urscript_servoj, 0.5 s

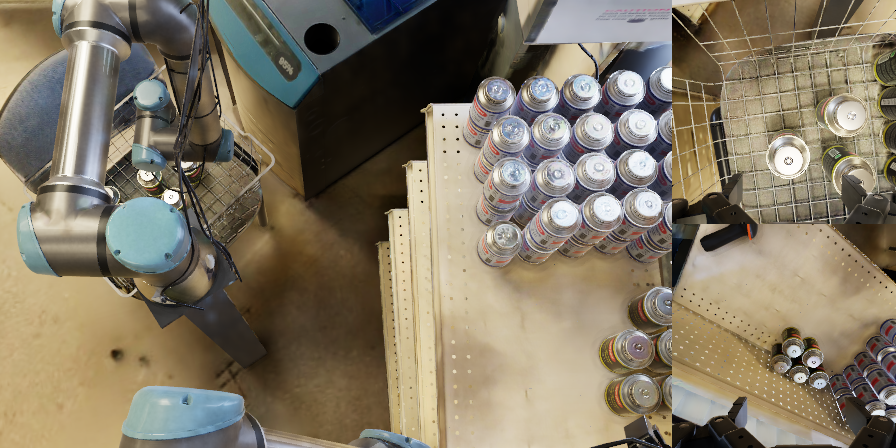R joints 45 -126 112 -94 -70 -41, 373 -358 398, 46 4 -89, 0 100 5, 87. L joints 144 0 104 -194 -90 -39, 147 726 -487, 0 0 -100, -100 -5 0, 87. Camera 57 -122 1312, 16 24 -96, 82 -57 0
servoj([0.7870, -2.2018, 1.9463, -1.6376, -1.2155, -0.7106]) # right
rq_move(0) # right
servoj([2.5081, 0.0052, 1.8151, -3.3903, -1.5709, -0.6830]) # left
rq_move(0) # left

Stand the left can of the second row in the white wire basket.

servoj([2.5082, -0.3262, 2.0907, -3.3366, -1.5709, -0.6830]) # left
